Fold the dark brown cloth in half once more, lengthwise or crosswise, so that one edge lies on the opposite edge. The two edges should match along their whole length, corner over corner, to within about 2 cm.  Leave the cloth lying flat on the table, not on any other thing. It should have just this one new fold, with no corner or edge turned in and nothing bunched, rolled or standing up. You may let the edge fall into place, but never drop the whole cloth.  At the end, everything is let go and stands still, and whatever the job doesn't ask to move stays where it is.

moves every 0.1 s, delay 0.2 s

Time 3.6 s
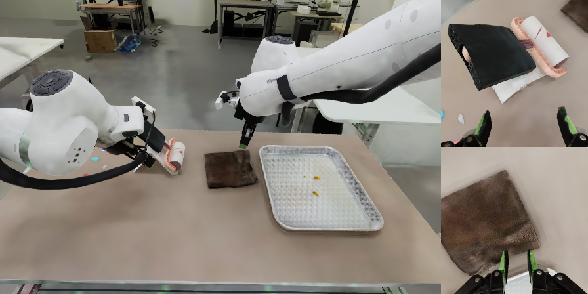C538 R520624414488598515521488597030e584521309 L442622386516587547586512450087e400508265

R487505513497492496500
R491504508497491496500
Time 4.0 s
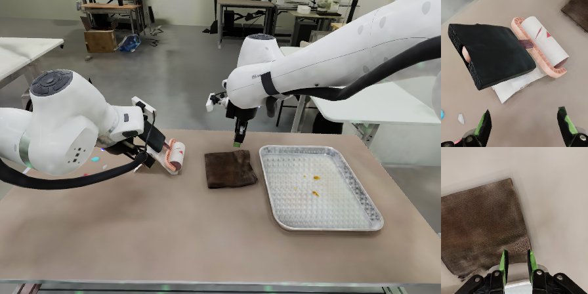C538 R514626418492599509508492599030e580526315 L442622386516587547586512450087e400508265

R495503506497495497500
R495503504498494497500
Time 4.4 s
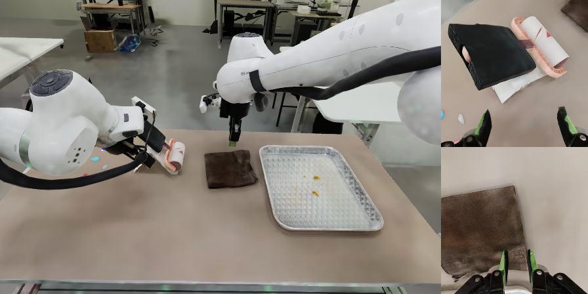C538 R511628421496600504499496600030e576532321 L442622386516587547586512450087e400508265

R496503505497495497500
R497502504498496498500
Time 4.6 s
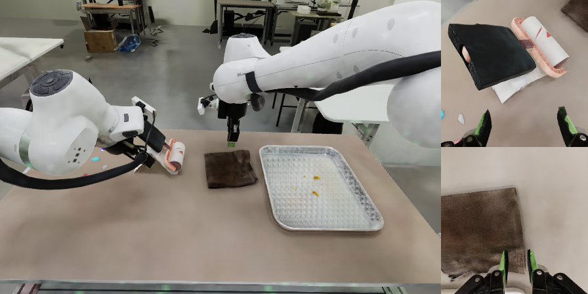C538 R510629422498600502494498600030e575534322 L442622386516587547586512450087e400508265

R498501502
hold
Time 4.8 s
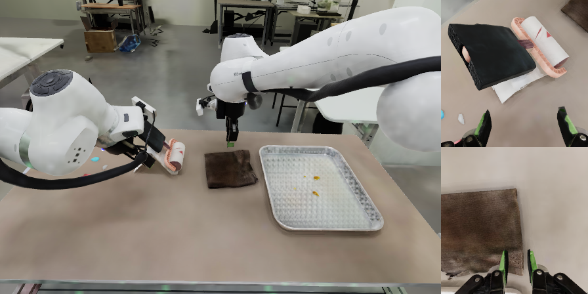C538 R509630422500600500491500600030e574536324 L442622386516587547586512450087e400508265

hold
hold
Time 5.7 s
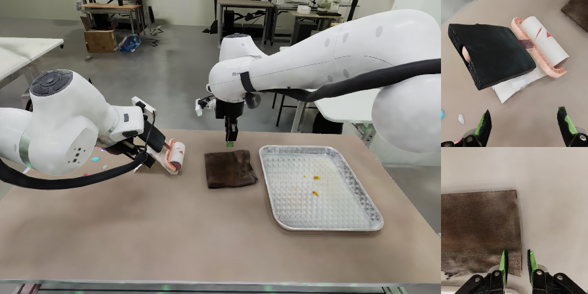C538 R509630422500600500490500600030e573538325 L442622386516587547586512450087e400508265

R497520502
R499510502501500500470
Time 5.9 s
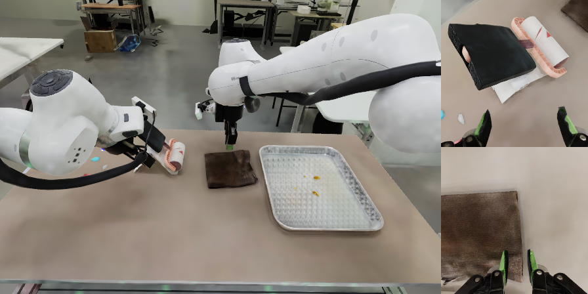C538 R509635422500600499490501599030e573539326 L442622386516587547586512450087e400508265

R500506502500500500470
R500503501500500500472
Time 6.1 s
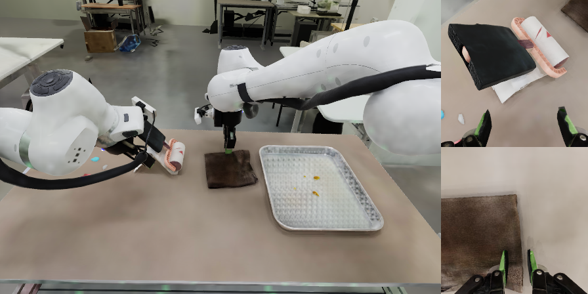C538 R508638423500600500490500599030e572540326 L442622386516587547586512450087e400508265

R500502501500500500482
R499500501500500500491
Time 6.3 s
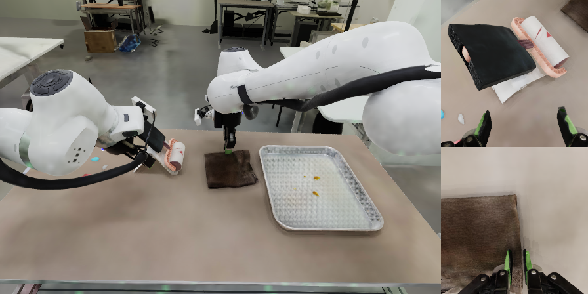C538 R508639423501600500490500599015e572540327 L442622386516587547586512450087e400508265

R499500501500500500492
R500489497503500501492
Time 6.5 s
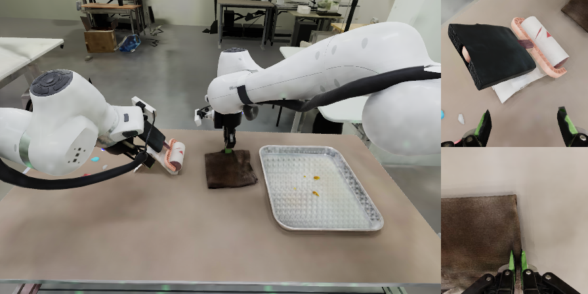C538 R508639423501600500490501599009e572540327 L442622386516587547586512450087e400508265

R501477492507500501492
R503469479510500501492
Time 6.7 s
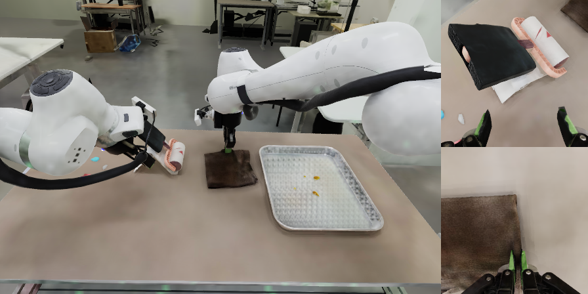C538 R508638423500600501489499599009e573538325 L442622386516587547586512450087e400508265

R504470470511500501492
R503487481507501500492
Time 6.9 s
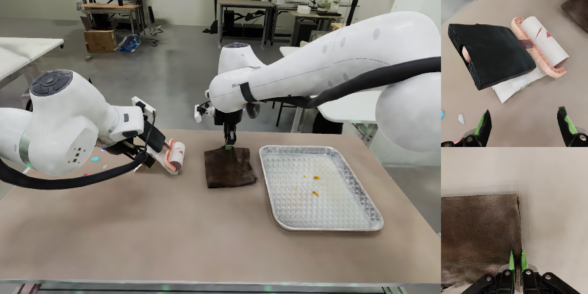C538 R508631419499600508489492599009e575532319 L442622386516587547586512450087e400508265

R503498494
R501504505
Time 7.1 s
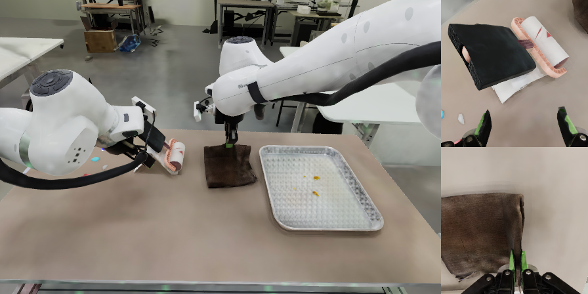C538 R509627415499599513489487599009e577527315 L442622386516587547586512450087e400508265

R500501503
hold
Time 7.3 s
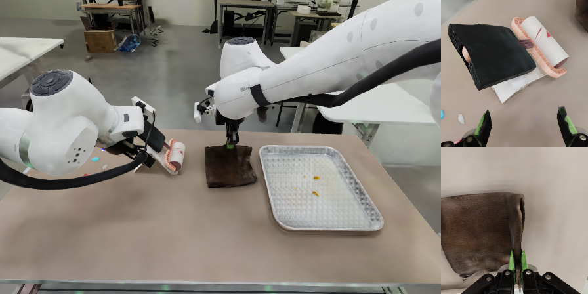C538 R509627414499599514490486599009e577526313 L442622386516587547586512450087e400508265

hold
hold
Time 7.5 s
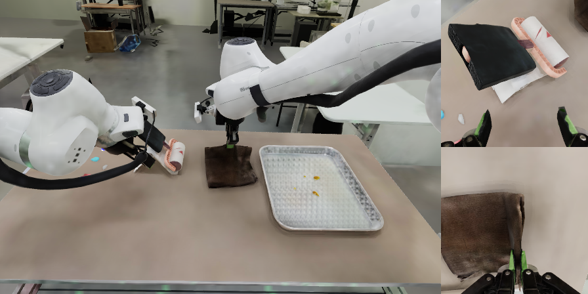C538 R509627415499599514490486599009e577526313 L442622386516587547586512450087e400508265

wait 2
R501489486505500501492
R502477472511500501492
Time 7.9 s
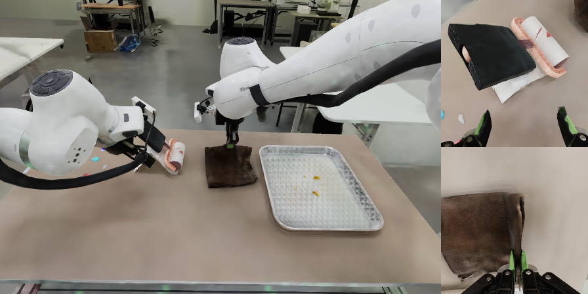C538 R509627415499599514490486599009e577526313 L442622386516587547586512450087e400508265

R504481461513500501492
R506495462511500501492
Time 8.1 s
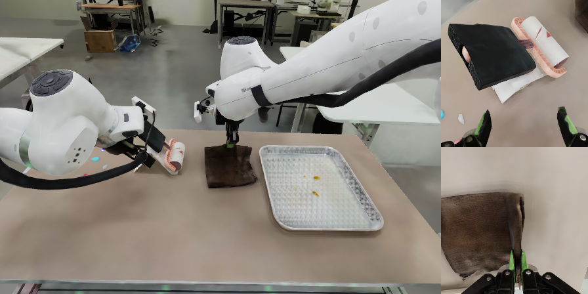C538 R509624412499598518490482598009e579523309 L442622386516587547586512450087e400508265

R505506476508500501492
R504511476508500501492
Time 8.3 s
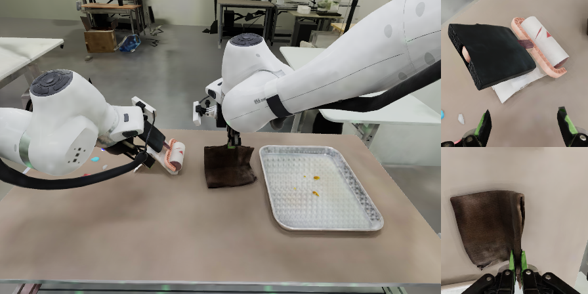C538 R510620403498596527490473596009e583517300 L442622386516587547586512450087e400508265

R503514473509500501492
R503517475509500502492
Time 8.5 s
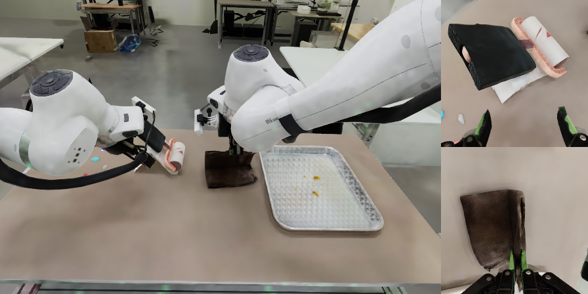C538 R511621398497595532490468594009e585515296 L442622386516587547586512450087e400508265

R504519479508501502492
R504522481509501501492
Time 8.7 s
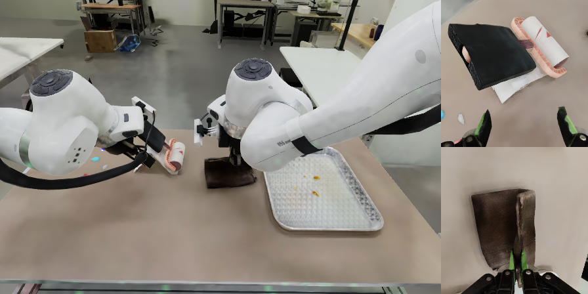C538 R511625392496592538490462592009e586513292 L442622386516587547586512450087e400508265

R501523483508500501492
R500519489506500501492
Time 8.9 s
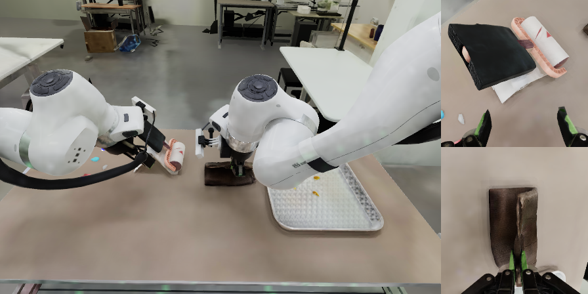C538 R512628388496590543491457590009e587513291 L442622386516587547586512450087e400508265

R501508498503500500518
R499504498501500500518
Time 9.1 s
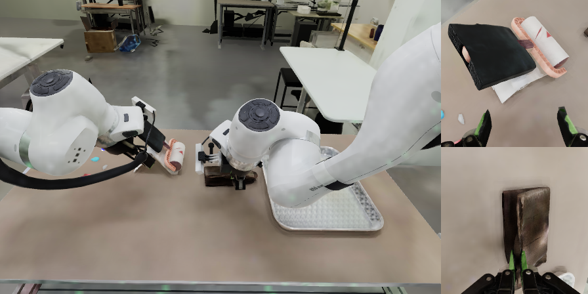C538 R512633384495588548491452587009e587513291 L442622386516587547586512450087e400508265

R499495497500500501537
R499488496500500501528
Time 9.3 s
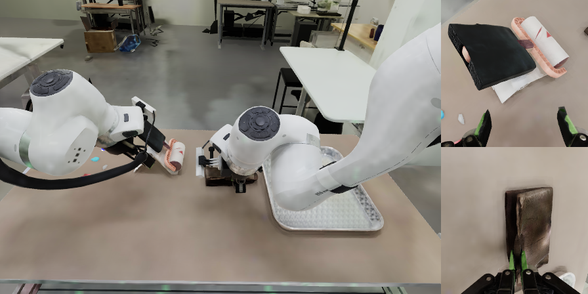C538 R512634384496587550491450586013e587513291 L442622386516587547586512450087e400508265

R501471494500500500540
R502460492499500500540
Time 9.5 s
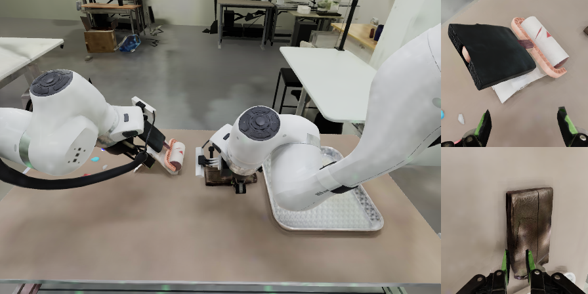C538 R512633384495587550491450586030e587512290 L442622386516587547586512450087e400508265

R501452492499500500540
R501455493499500500536
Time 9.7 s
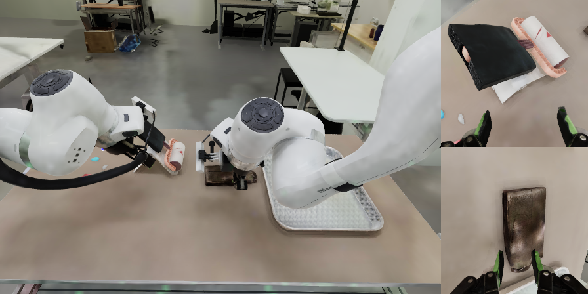C538 R512626383495586550491450586047e590511286 L442622386516587547586512450087e400508265

R500476496500500499527
R499494499500500500519
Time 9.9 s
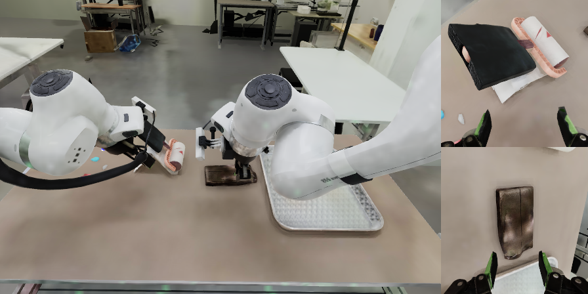C538 R513616381495587550491450586065e595509280 L442622386516587547586512450087e400508265

R499506500499500500510
R499502501
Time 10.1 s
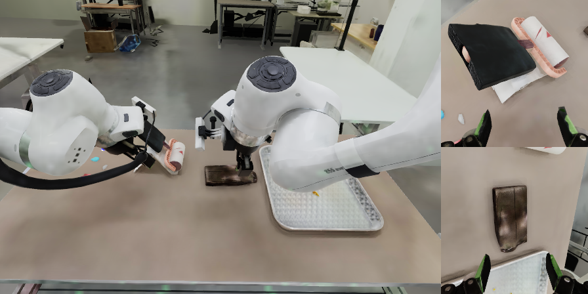C538 R513611380495586550491450586082e597509277 L442622386516587547586512450087e400508265

hold
hold
